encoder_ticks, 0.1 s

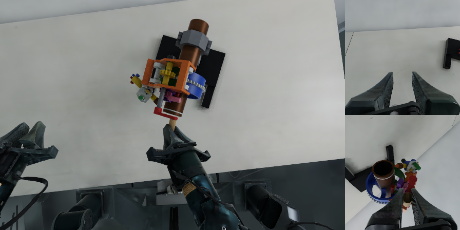R joints 64 83 -62 -47 41 -60, 267 -6 273, 72 33 -61, 19 75 63, 15. L joints 3 57 -51 -3 42 4, 291 316 292, 74 3 -67, 4 -100 -1, 34. Camera 296 -17 696, 2 1 -100, -5 -100 -1
2774,2995,1341,1508,2510,1363,15,2080,2696,1473,2014,2521,2097,34

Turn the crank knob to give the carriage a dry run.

2767,3012,1360,1524,2526,1377,0,2080,2696,1473,2014,2521,2097,34
